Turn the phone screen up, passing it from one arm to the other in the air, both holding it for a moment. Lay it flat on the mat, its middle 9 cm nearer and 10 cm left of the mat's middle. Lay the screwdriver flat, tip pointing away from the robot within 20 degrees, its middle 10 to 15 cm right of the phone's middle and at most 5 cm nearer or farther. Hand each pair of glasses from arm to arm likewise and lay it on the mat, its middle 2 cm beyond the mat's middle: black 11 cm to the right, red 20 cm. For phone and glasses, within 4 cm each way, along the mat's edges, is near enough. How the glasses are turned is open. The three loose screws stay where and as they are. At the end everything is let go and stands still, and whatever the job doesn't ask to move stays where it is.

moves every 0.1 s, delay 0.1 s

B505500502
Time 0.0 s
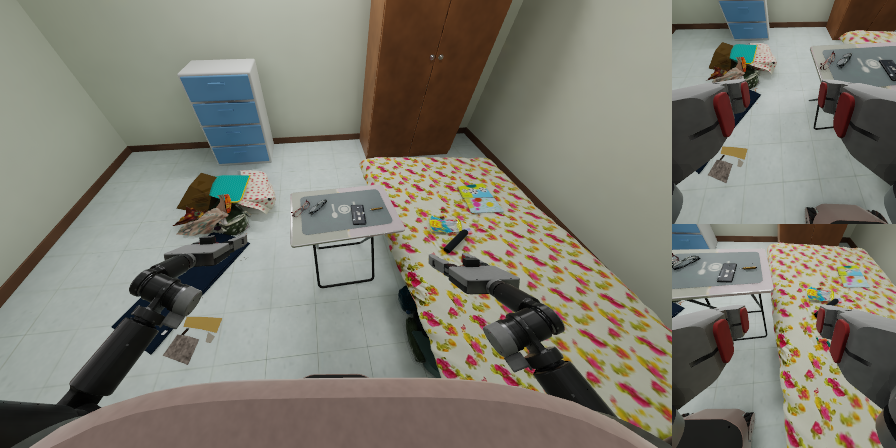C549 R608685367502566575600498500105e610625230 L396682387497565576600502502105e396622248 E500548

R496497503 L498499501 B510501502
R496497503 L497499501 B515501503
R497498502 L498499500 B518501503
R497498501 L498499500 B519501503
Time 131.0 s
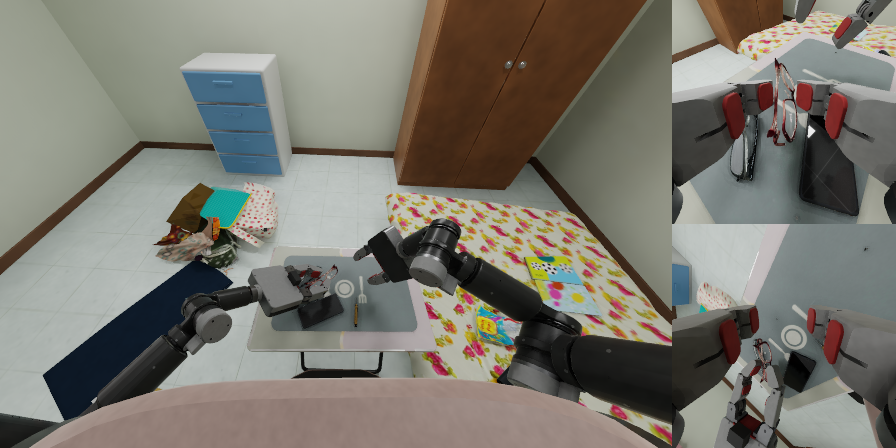C550 R533688356474591532549541423079e599612280 L495696350565559548557503418024e406629244 E500548

B500481500
B500486500
B500490500
B501495500
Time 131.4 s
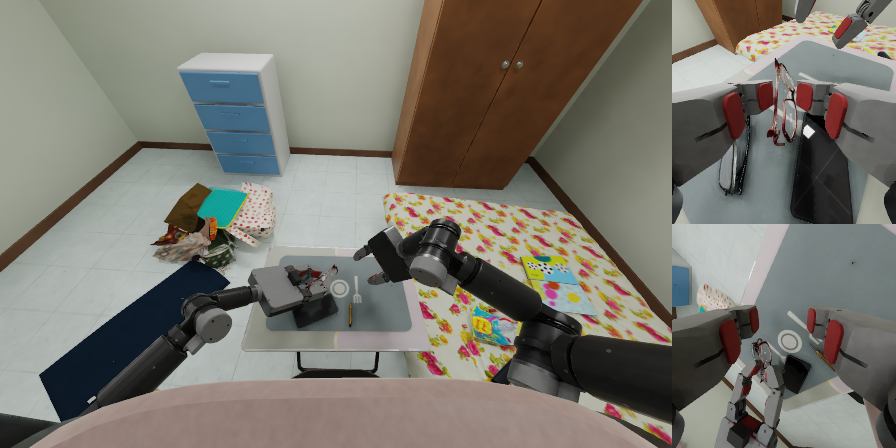C549 R527683355474591532549541423079e594606280 L489690349565559548558503419024e401624243 E500548

hold
hold
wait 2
L504501500
L506501500501502501500
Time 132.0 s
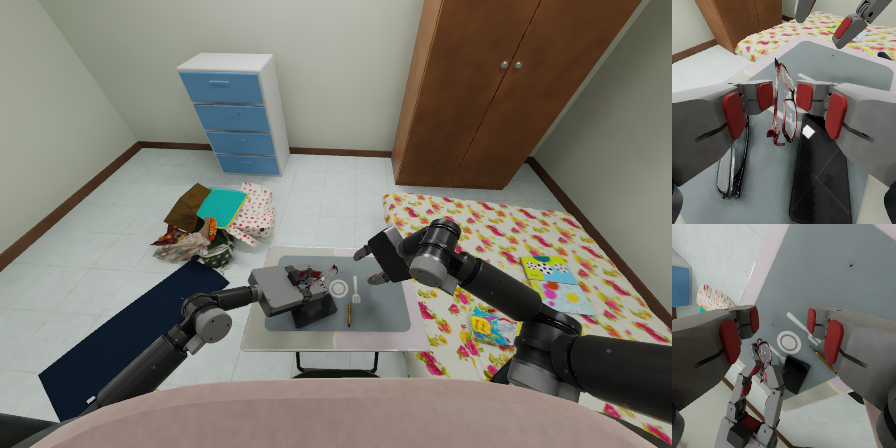C549 R527683355474591532549541423079e594606280 L489690349565559548558503419024e401624243 E500548

L513500499503504502500
L518500500504505502500
Re494504495 L525501500504507503500
Re494504494 L529501501505508504500
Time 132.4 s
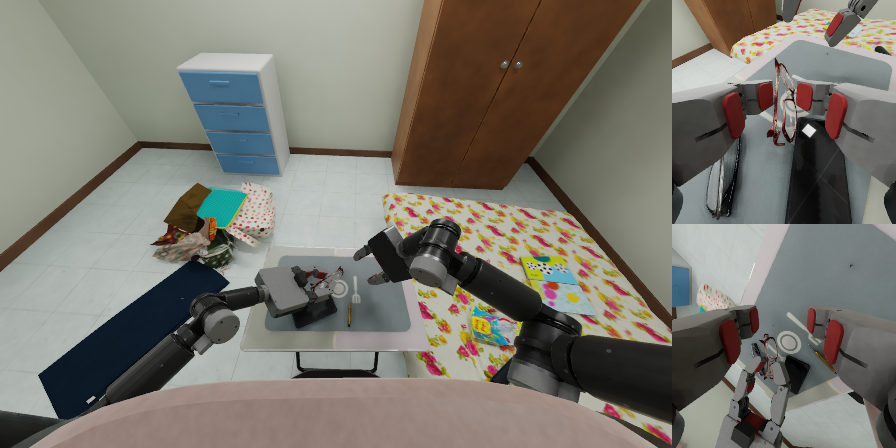C549 R526683355474591532550541424079e593606280 L496691348566559546552508415024e404623246 E500548

L531500503505507503500
L531501503504506503500
R502501500500501501500 L528500505503504502500
R502503499500502501500 L526499507502503501500
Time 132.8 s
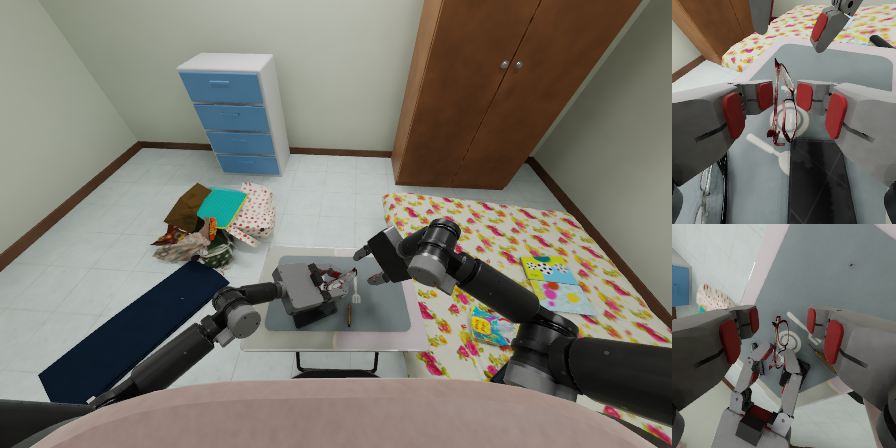C549 R527683355474591532549541423079e592607279 L509692350568559543544515411024e411621252 E500548

R502507499500504502492 L521499507
R502511500499506503492 L516499506
R501515501499505502495 L510500504
R500516502499504502495e494506491 L507499503
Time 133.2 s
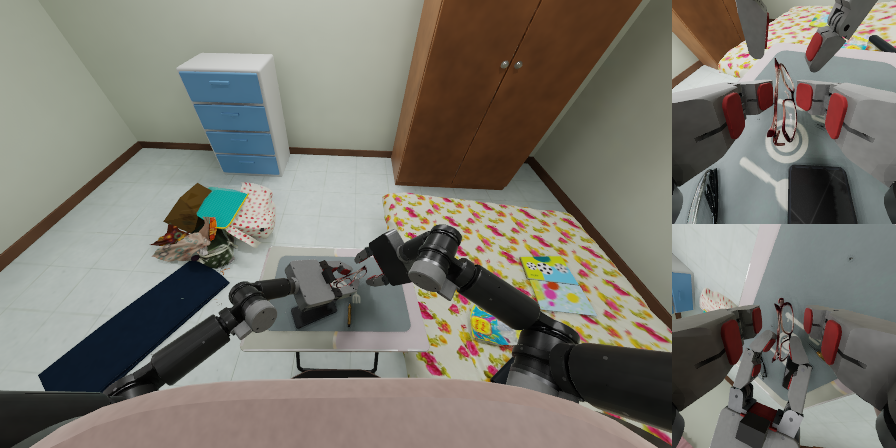C549 R527687355473590533543542420063e592609277 L516692352568559542541516410024e416619256 E500548

R498515503 L503500501
R496513503 Le494500503
R498509503 Le493501504
R499506502
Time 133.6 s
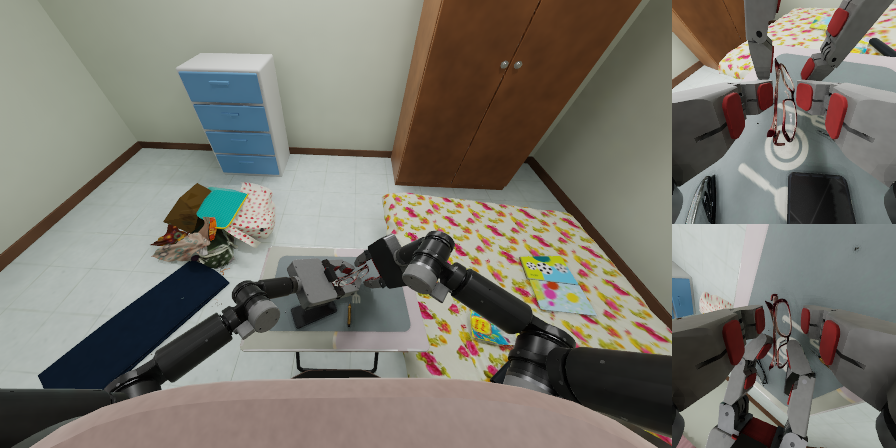C549 R526693356473591532541542419057e591610275 L517691352568559543542516411024e416618257 E500548

R500503501500500500505
hold
hold
hold
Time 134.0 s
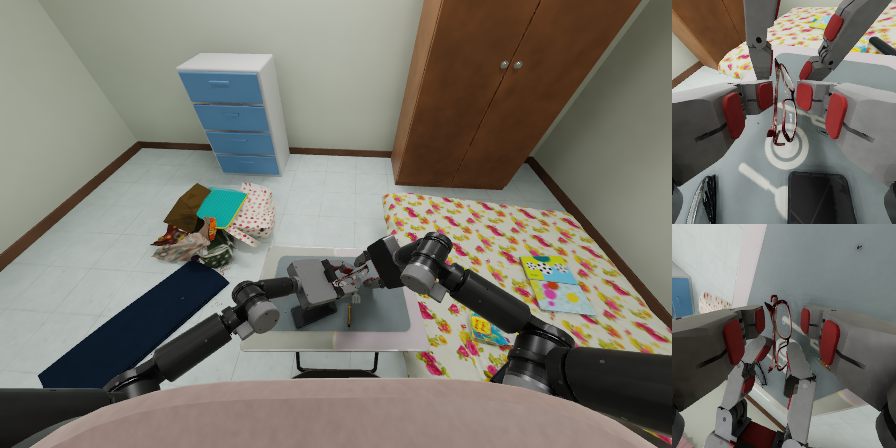C549 R526693356473591532541541419059e591610275 L517691352568559543542516411024e415618258 E500548

hold
R500500500500500500507
hold
hold
